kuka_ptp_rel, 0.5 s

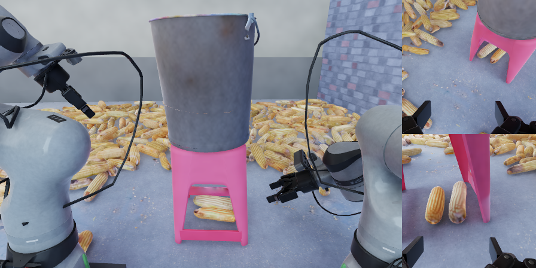R joints 91 -80 -129 -146 -41 169 -84, 434 -205 96, 24 82 -52, 96 -29 -1, 88. L joints -19 -57 47 -161 4 128 68, 359 376 405, 33 -50 -80, -83 -56 0, 88. Camera -415 4 617, 94 4 -33, 4 -100 0

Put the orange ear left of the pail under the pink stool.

R: PTP_REL {A1 0.16, A2 -0.21, A3 -0.09, A4 0.12, A5 0.24, A6 0.11, A7 -0.03}
L: PTP_REL {A1 -21.10, A2 4.87, A3 21.65, A4 10.45, A5 2.68, A6 -11.53, A7 25.59}
